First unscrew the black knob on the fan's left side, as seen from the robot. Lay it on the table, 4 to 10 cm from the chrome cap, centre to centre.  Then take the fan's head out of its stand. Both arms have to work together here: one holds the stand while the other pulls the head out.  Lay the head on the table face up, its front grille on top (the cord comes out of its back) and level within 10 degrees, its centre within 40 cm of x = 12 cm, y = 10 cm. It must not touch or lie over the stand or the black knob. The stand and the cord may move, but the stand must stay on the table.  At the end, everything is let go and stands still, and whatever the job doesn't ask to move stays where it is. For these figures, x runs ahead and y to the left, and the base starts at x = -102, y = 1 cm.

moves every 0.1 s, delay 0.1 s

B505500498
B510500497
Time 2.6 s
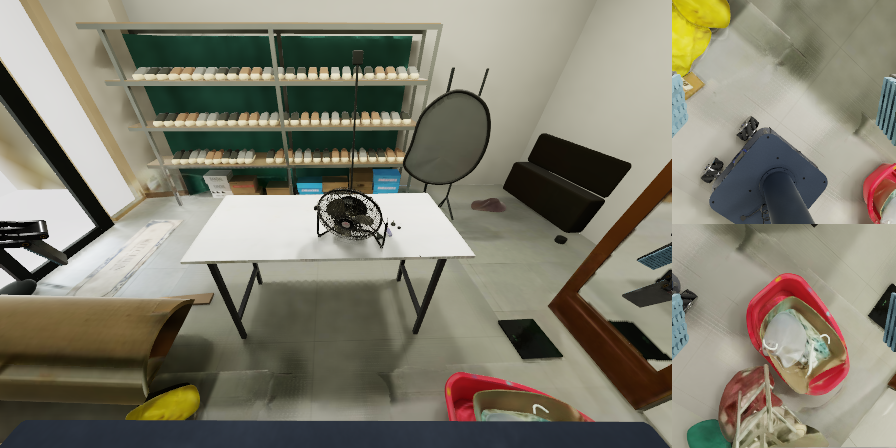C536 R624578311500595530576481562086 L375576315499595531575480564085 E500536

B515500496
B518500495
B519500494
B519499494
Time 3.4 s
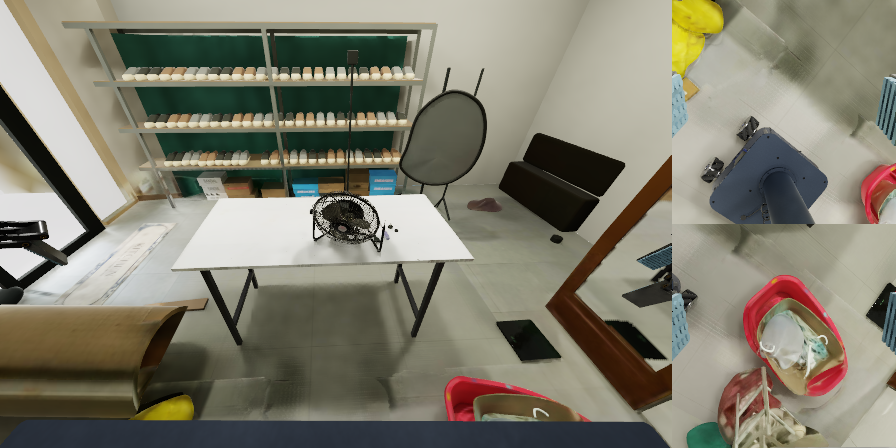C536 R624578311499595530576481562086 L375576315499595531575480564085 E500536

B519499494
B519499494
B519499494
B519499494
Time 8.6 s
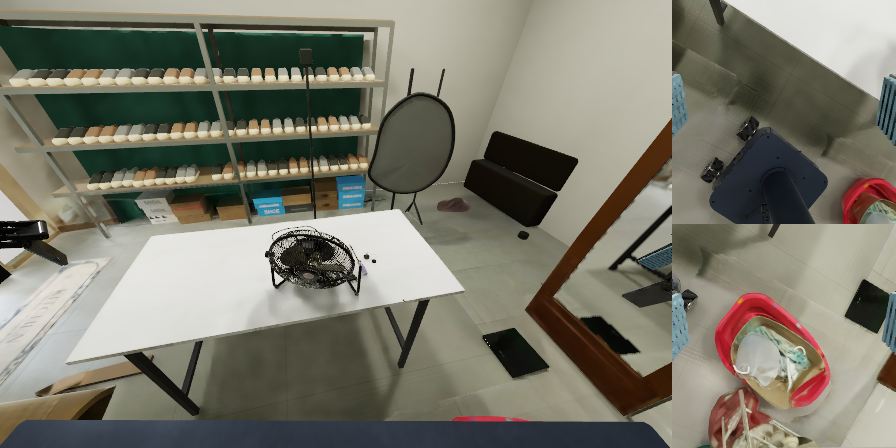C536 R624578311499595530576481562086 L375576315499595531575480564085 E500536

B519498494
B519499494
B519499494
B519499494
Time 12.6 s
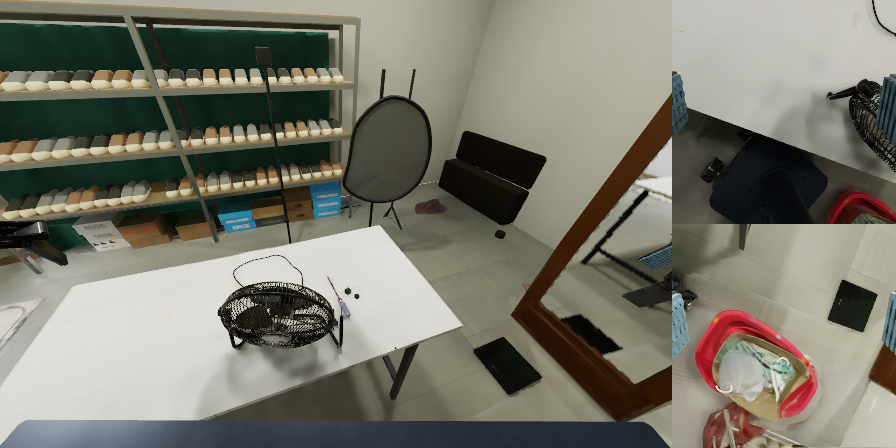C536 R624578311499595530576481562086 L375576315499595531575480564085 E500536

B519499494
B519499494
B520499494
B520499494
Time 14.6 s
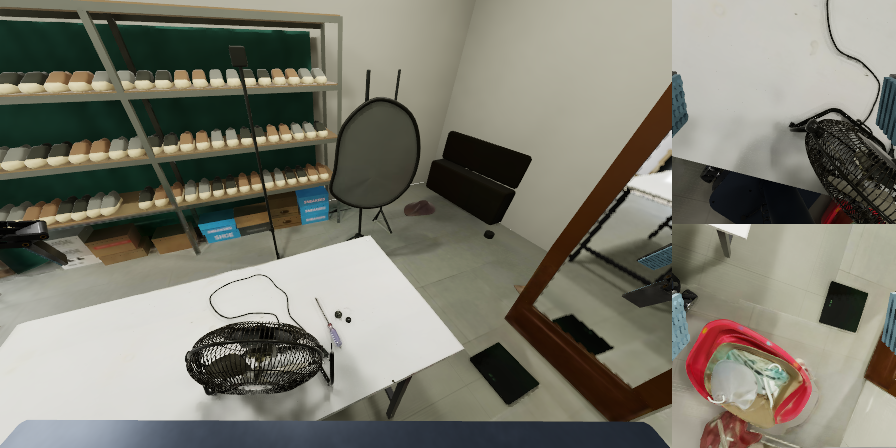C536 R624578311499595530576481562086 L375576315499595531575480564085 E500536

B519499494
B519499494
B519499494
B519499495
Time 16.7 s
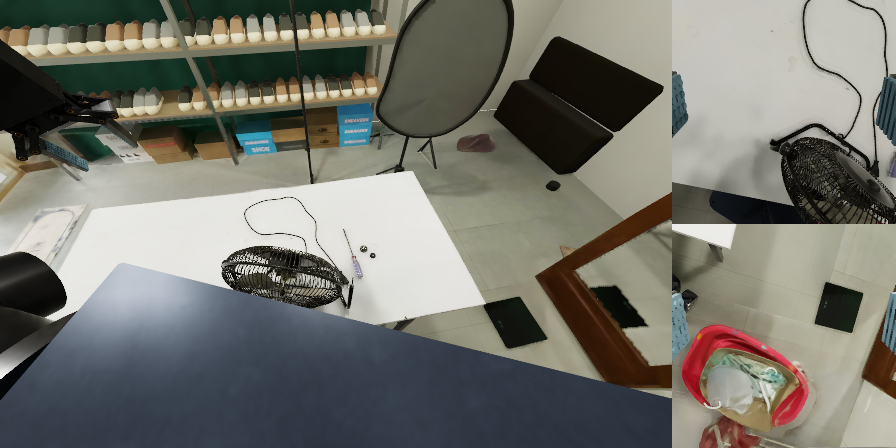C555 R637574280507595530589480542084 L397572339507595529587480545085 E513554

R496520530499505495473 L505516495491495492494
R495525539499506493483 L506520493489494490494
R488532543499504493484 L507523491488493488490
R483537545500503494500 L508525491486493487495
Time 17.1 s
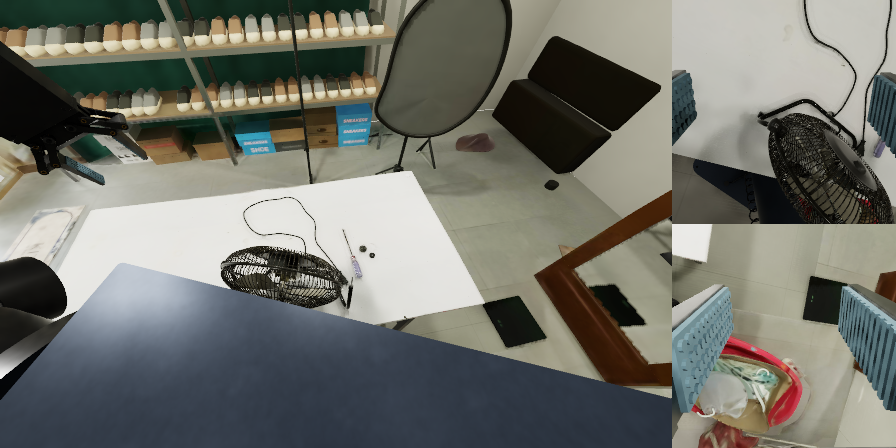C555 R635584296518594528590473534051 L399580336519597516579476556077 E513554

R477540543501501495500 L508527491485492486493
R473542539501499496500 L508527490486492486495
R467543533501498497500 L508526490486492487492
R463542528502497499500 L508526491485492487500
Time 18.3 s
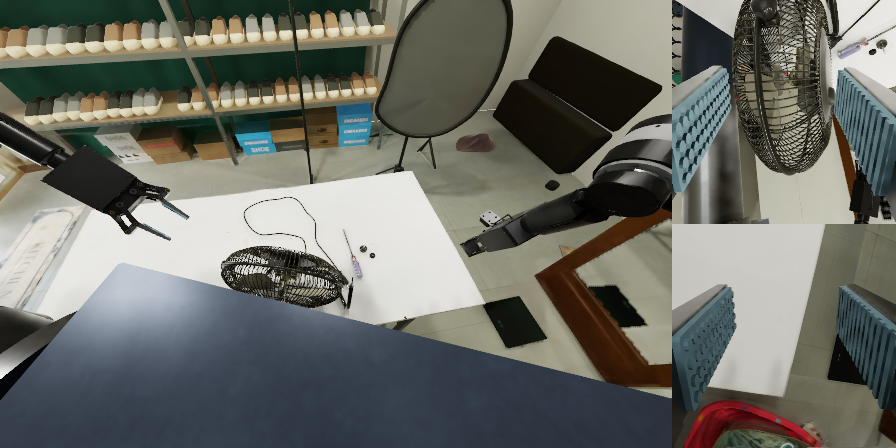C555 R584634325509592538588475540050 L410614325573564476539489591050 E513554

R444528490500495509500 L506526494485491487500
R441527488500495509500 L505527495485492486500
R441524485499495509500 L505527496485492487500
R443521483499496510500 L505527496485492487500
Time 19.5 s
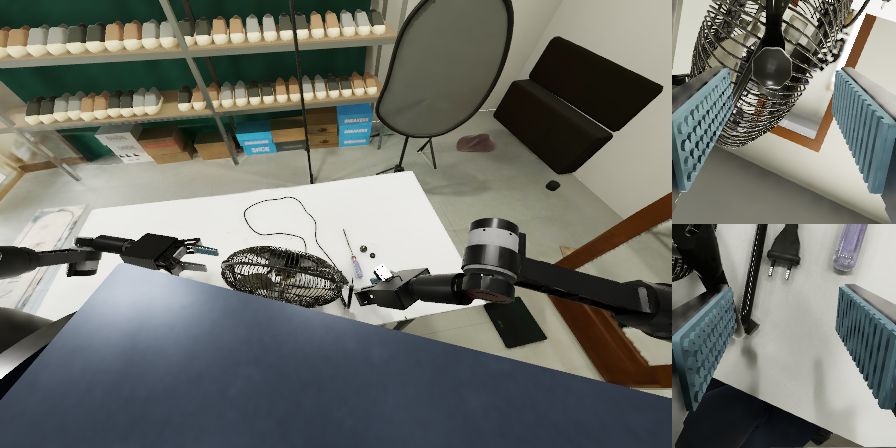C555 R516654303465588533583514554050 L416644321599502485513533594049 E513554

R489501494 L501505499498499497500
R497500498
hold
hold
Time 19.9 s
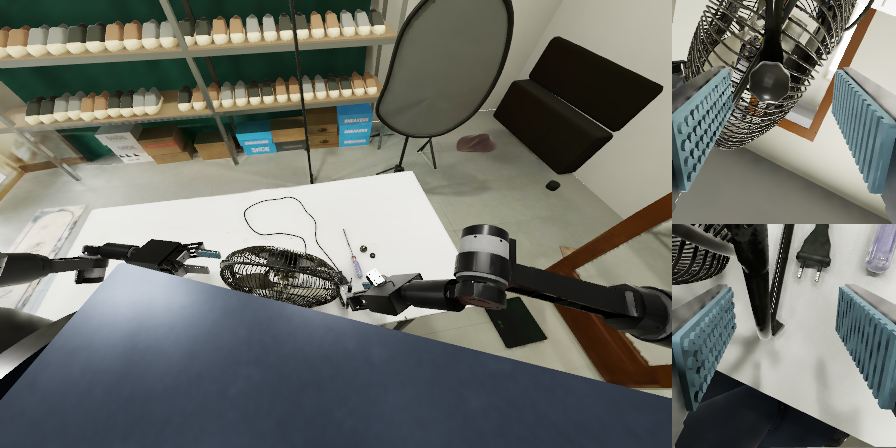C555 R513655302463587532582515554050 L416645321599499486513535593049 E513554

hold
R497504500500501500494 L505498499
R494508501500501500494 L511498497
R491512500500500500488 L514497496499500501492
R491513499500501500494 L516497496499501501492
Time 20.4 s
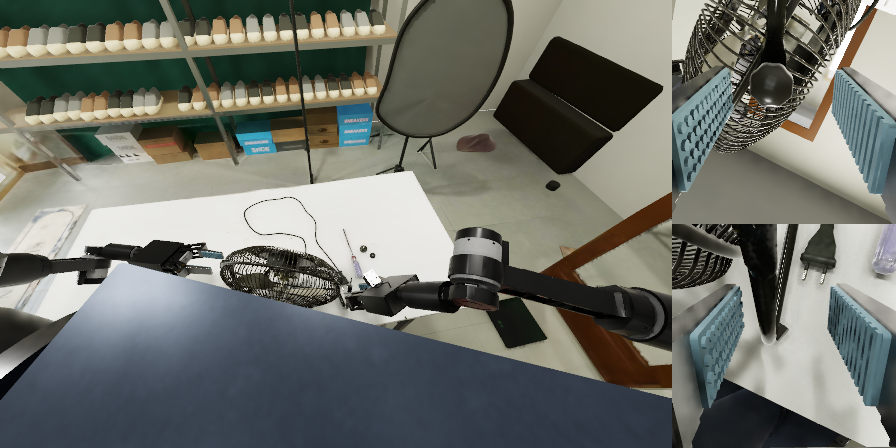C555 R511657302463587532583515554041 L420645320599499487513535593047 E513554

R491512499500501501490 L514497496500501500492
R492510499 L512497496
R494507500500500500495 L508498497
R496504500 L505499498
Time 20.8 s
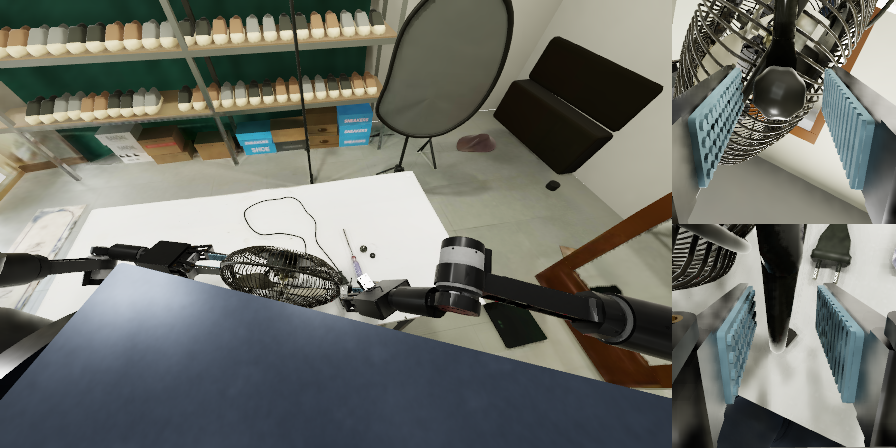C555 R508662302463587533583516553030 L425644318599499486513535593039 E513554

R499502500500500500471 L502499499500500500476
R500501499500500500472 L500500500500500500476
R500500500500500500484 L500500500500500500486
R500500500500500500491 L500500500500500500491
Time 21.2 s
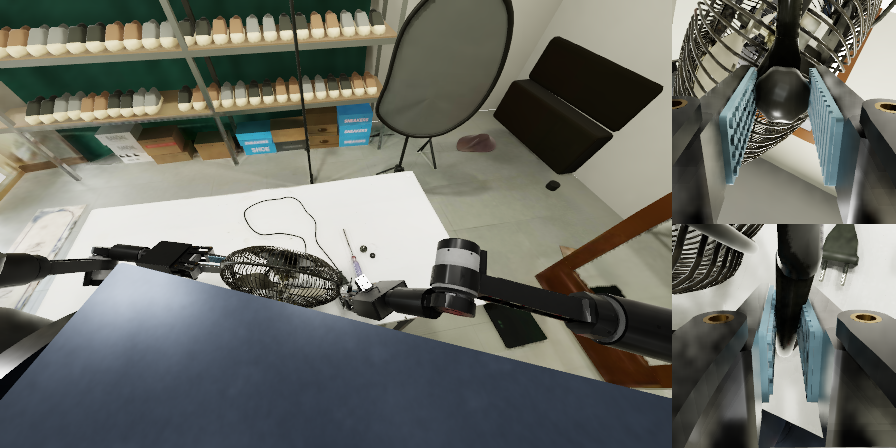C555 R507662302462587533583516553010 L426643318599499486513536593025 E513554

R500500500500500500491 L500500500500500500491
R500500500500500500491 L500500500500500500491
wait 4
L500500500489500501490
L500500500478500503490
L500500500466500504490
L500500500457500505490
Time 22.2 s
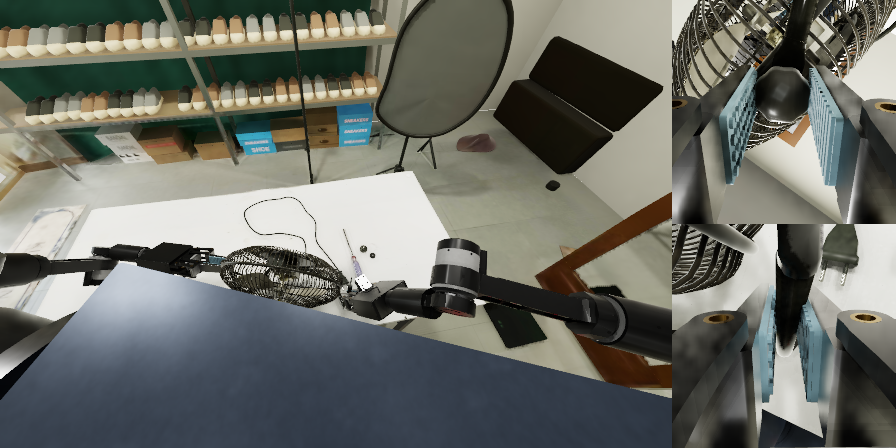C555 R507662302462587533583516553010 L426643318599499486511564576025 E513554

L499500500453500506490
L498500500452500506490
L498500500452500506490
L498500501452500506490
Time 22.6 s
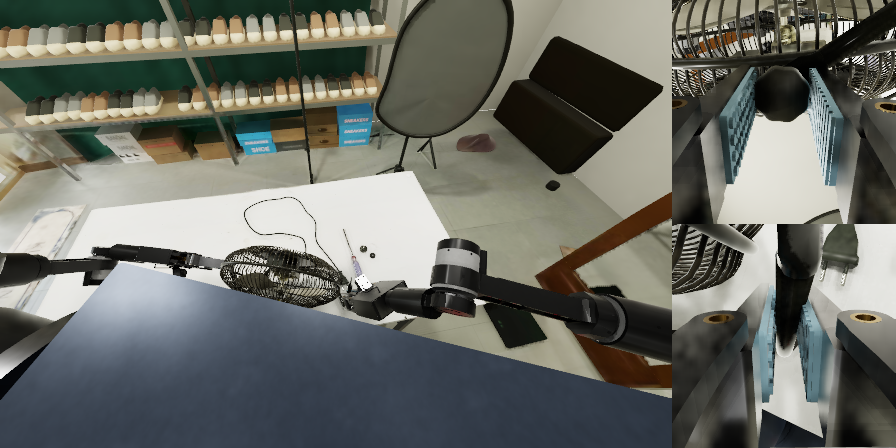C555 R507662302462587533583516553010 L425643318599499486502599511025 E513554

L498500501451500506490
L498500500451500506490
L499500500452500506490
L499500500451500506490
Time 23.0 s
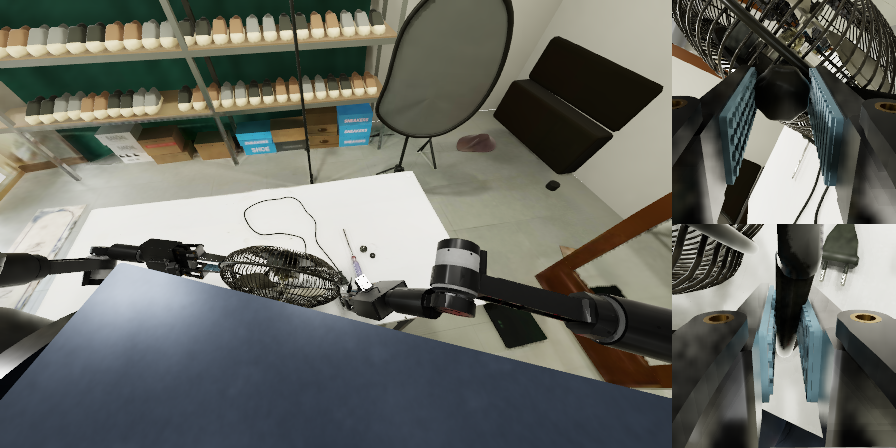C555 R507662302462587533583516553010 L424643318599499487492579439025 E513554

L499500500451500506490
L499500500452500506490
L498500500457500505490
L498500501461500505490
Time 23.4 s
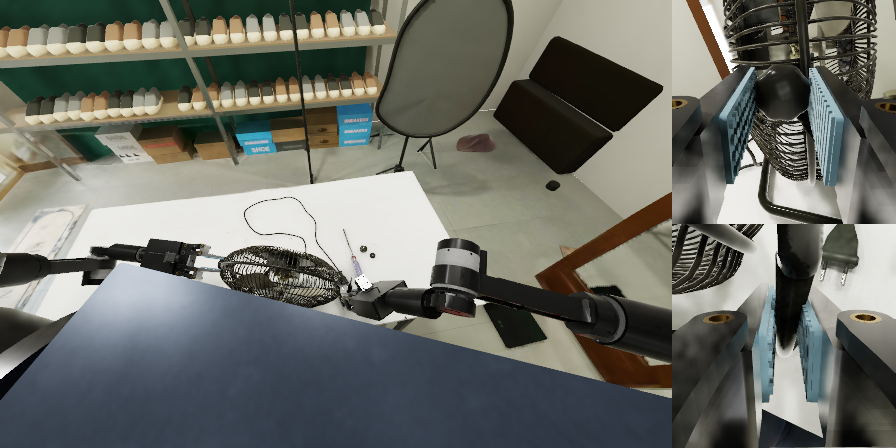C555 R507662302462587533583516553010 L424643318599499486487517402025 E513554

L499499501480500503490
hold
hold
hold
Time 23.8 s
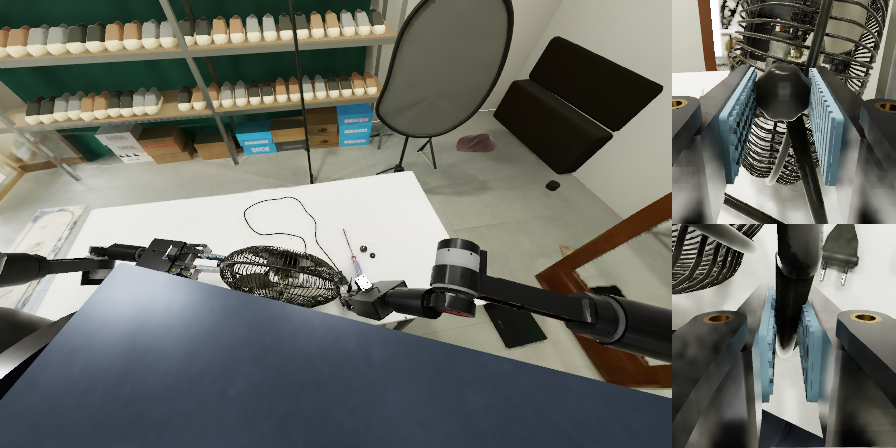C555 R507662302462587533583516553010 L424643318599500487487498401025 E513554

hold
L495500500
L490501501
L487500505500499501490
L485500508500498502490
L494498523500494509490
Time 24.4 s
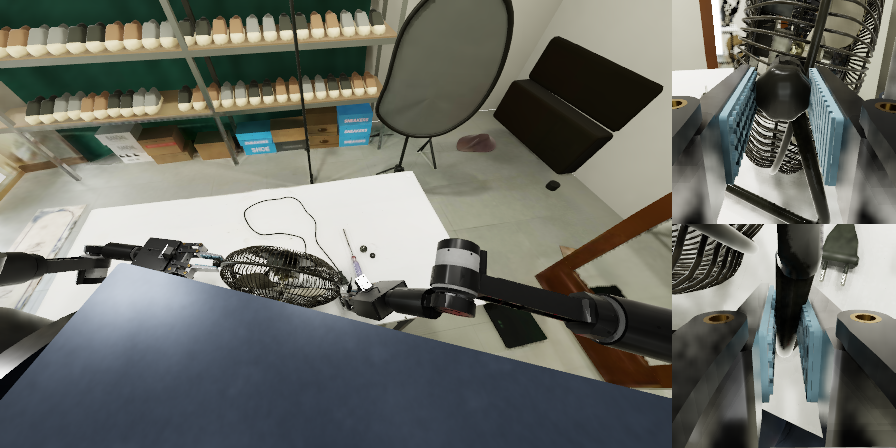C555 R507662302462587533583516553010 L419644320599502488488498401025 E513554

L504497536500489515490
L508496543501487517490
L510496544500487518490
L518497542500489517490
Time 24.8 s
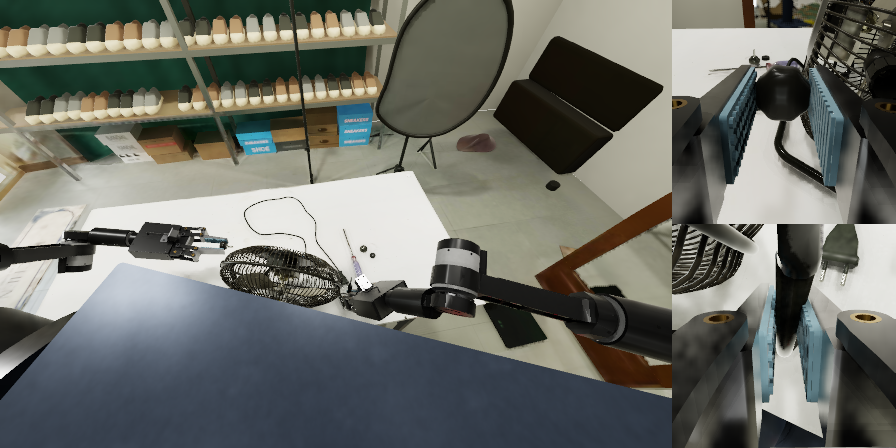C555 R507662302462587533583516553010 L422643338596526505506497400025 E513554

L524498539501491515490
L534500535501495512490
L540503531500498509490
L546504528500501508490
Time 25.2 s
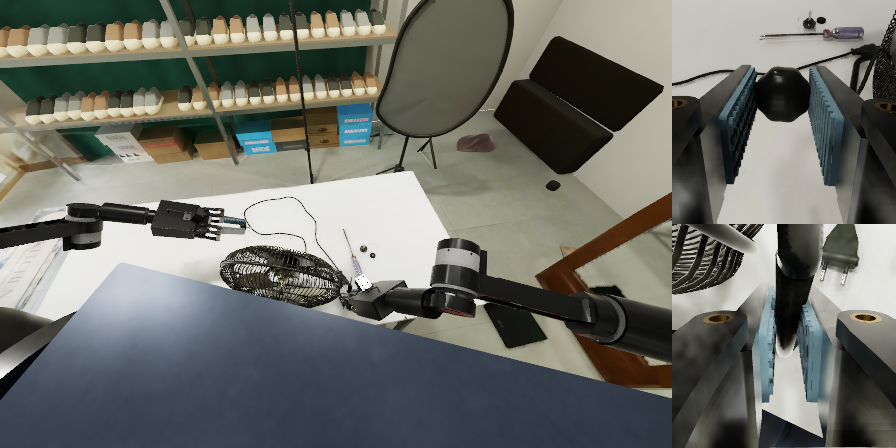C555 R507662302462587533583516553010 L436644353589544514516498401025 E513554

L550504526500502507490
L553505526500502506490
L553506525500503506490
L553507521500502506490
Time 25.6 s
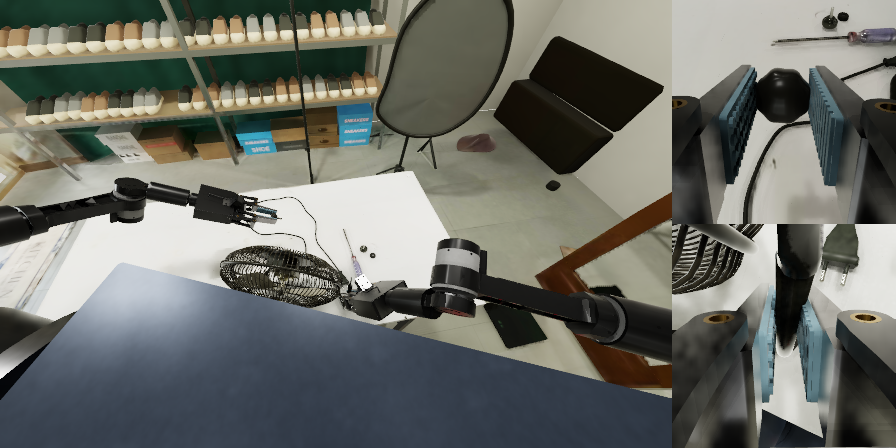C555 R507662302462587533583516553010 L457647363584553510513498401025 E513554

L555509516500502505490
L555512510500502504490
L555514505501501503490
L557515501501501502490
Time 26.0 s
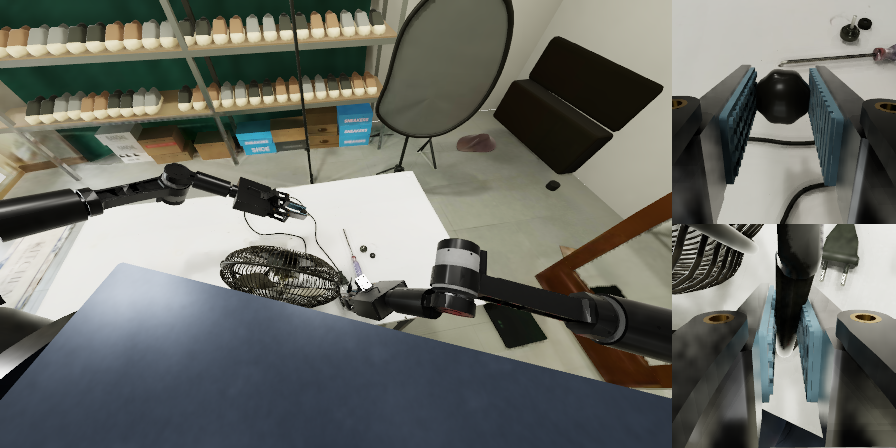C555 R507662302462587533583516553010 L480653368581558510513499401025 E513554

L557516499500501502490
L557517499500501502490
L556516499500501502490
L555517499500501502490
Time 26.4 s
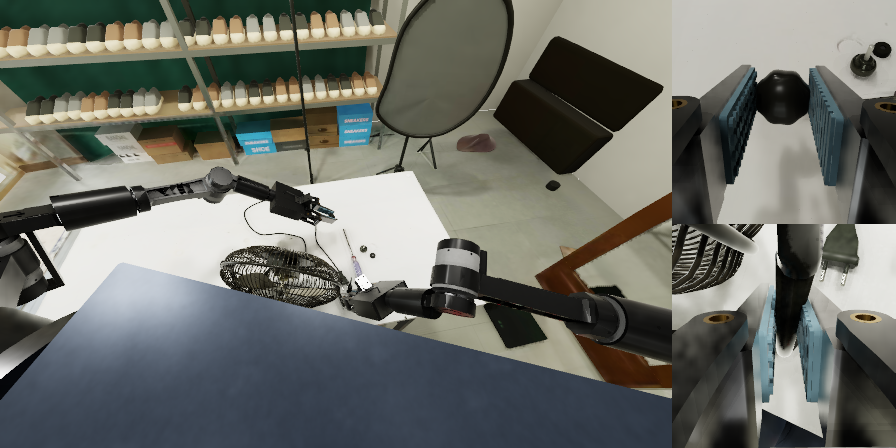C555 R507662302462587533583516553010 L504660368579561509512499401025 E513554

L552518498500501502490
L544521499
L535524500
L524524500
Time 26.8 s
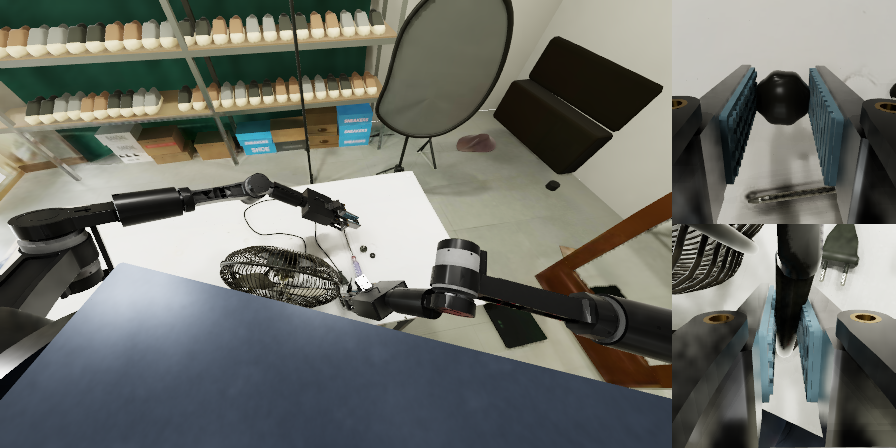C555 R507662302462587533583516553010 L522669369578562509512499401025 E513554

L516521499
L511517500
L507514500
L505509500
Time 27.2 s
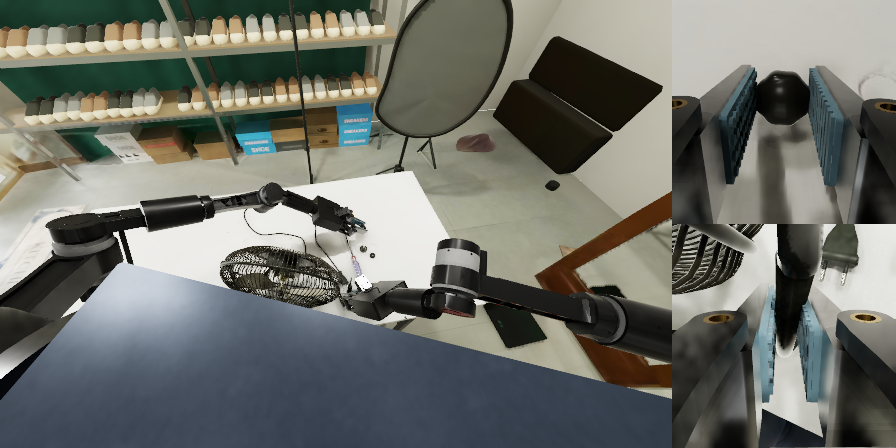C555 R507662302462587533583516553010 L527677369578562509512499401025 E513554

L504505500
L502502499
hold
hold
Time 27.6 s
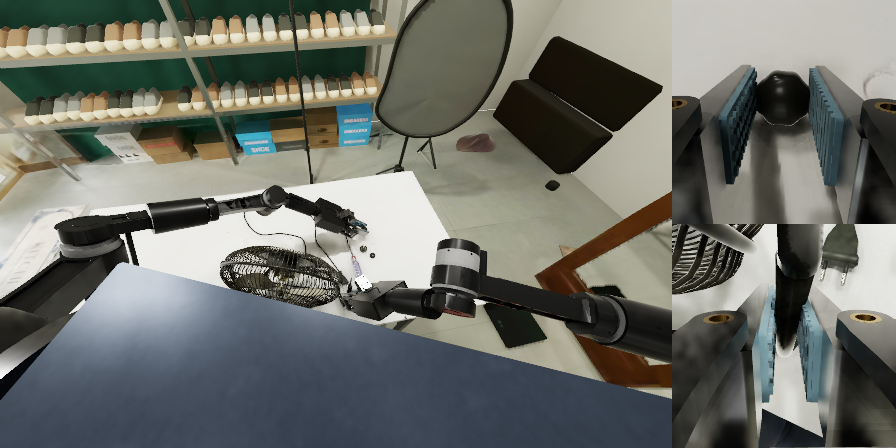C555 R507662302462587533583516553010 L528678369578562509512499401025 E513554

hold
L500500500500500501517
L500500500500500501517
L500500500500500500514
L500500500500500500505
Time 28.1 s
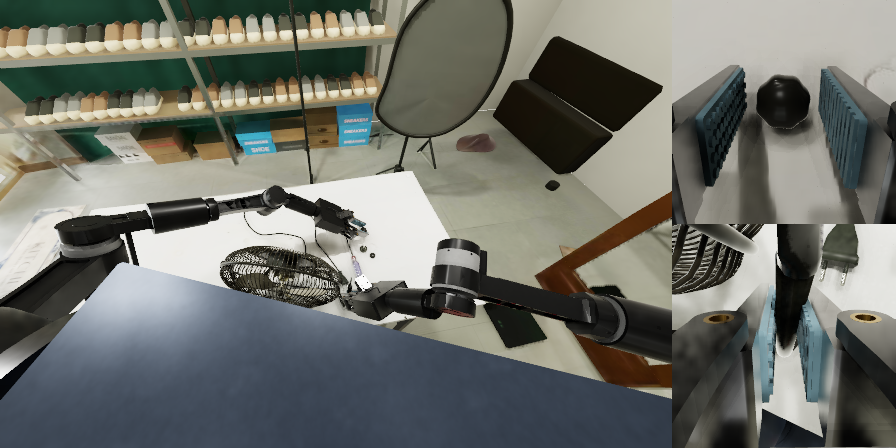C555 R507662302462587533583516553010 L528678369577563509512499401039 E513554

hold
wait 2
L497494500
L494488499
L487481499
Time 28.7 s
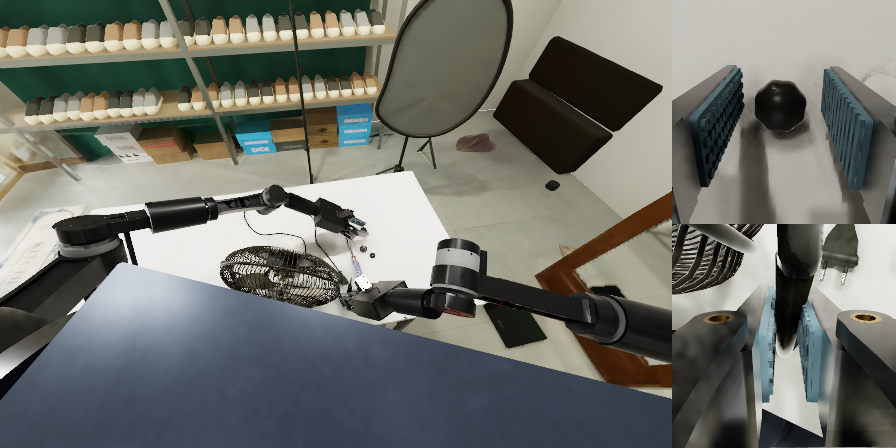C555 R507662302462587533583516553010 L527676368577563509512499401039 E513554

L483475499
L471474500504503500500
L461475500507505500500
L451479502509506500500
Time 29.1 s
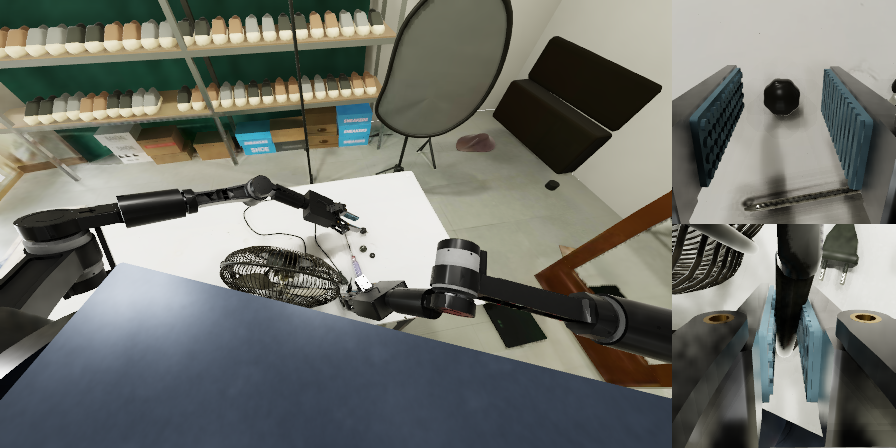C555 R507662302462587533583516553010 L516665367578562508508504400039 E513554

L446481502511507499500
L446482501510507499500
L443482502510506500500
L446482501510507500500
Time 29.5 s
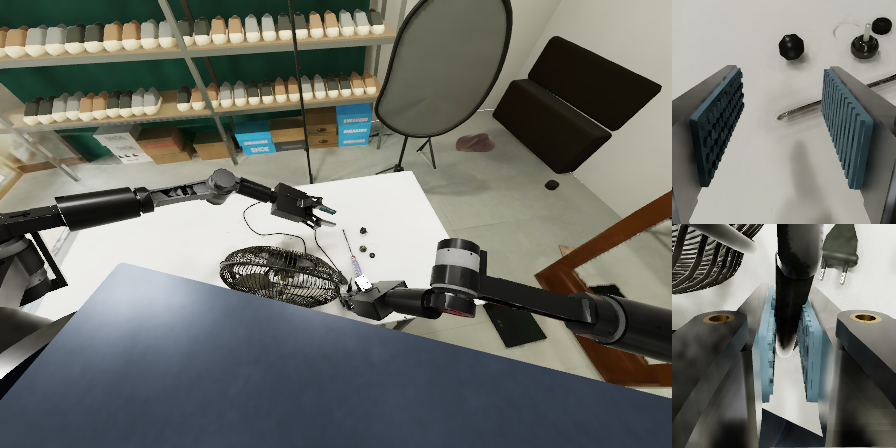C555 R507662302462587533583516553010 L493657368580560509495521402039 E513554

L445482501510507500500
L445482498511507499500
L447484495512507498500
L447487490513506497500
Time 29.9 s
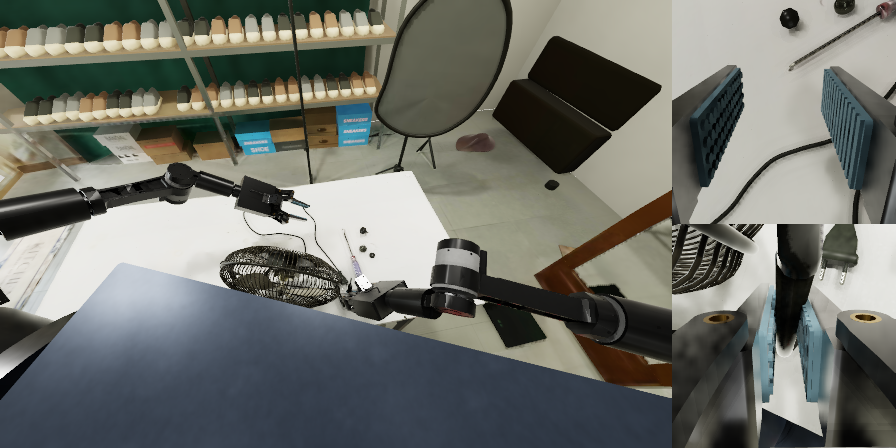C555 R507662302462587533583516553010 L471649367582556510484539409039 E513554

L448489486514506497500
L447491480515506496500
L448493477516506495500
L448494476516505495500
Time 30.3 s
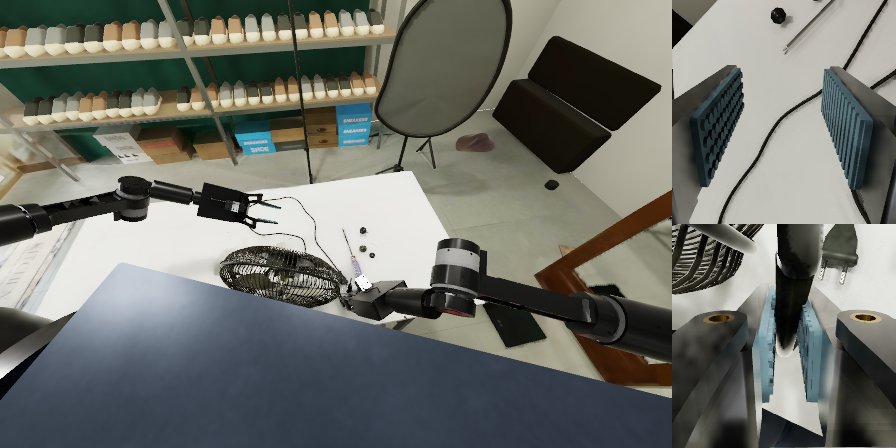C555 R507662302462587533583516553010 L449645359587548513478562425039 E513554

L449494475517506494500
L453496473517507493500
L457497473516507493500
L466498471517509491500
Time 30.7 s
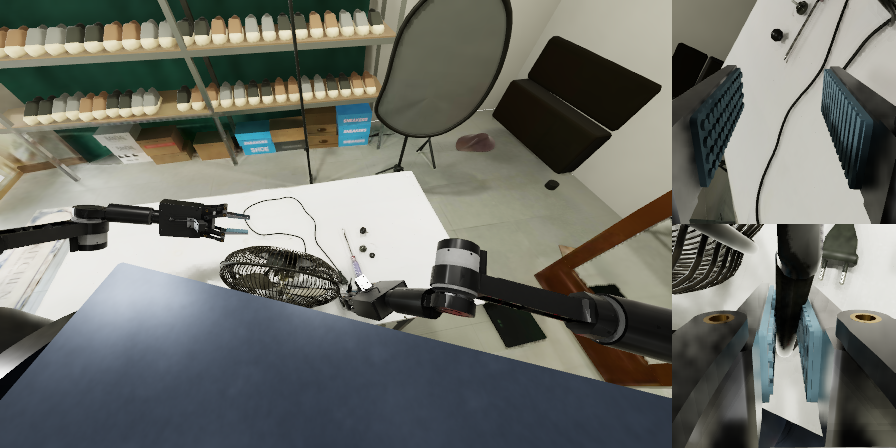C555 R507662302462587533583516553010 L430642348593534514478582447039 E513554

L473499469518511489500
L482501466518514487500
L489502465518515486500
L490503465518515486500
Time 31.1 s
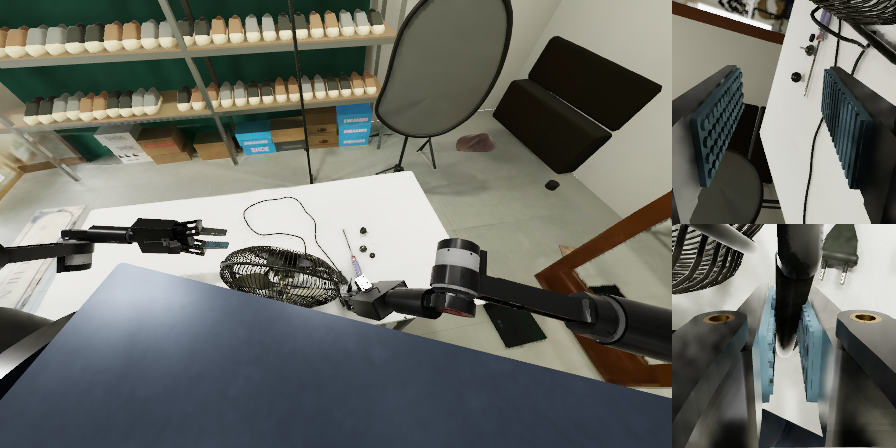C555 R507662302462587533583516553010 L420642334599514502487597478039 E513554

L492503464518516486500
L498503470512511490500
L503502478506505495500
L503501485503502498500
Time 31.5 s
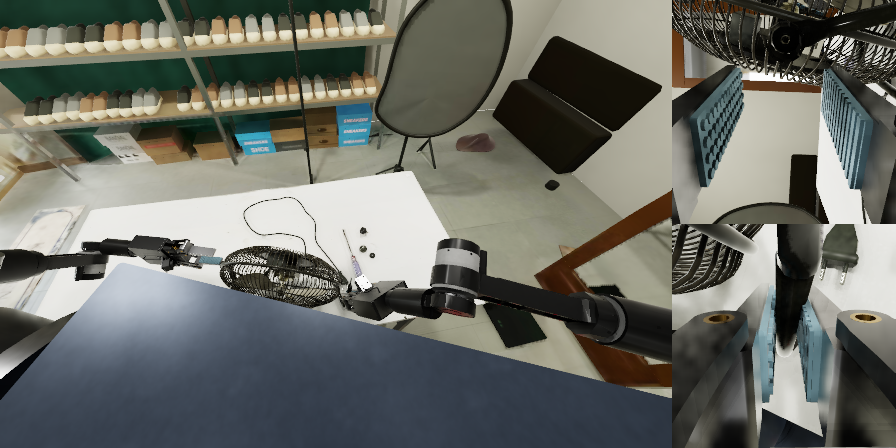C555 R507662302462587533583516553010 L418643321599500488500600498039 E513554

L504501490
L502500496
hold
hold
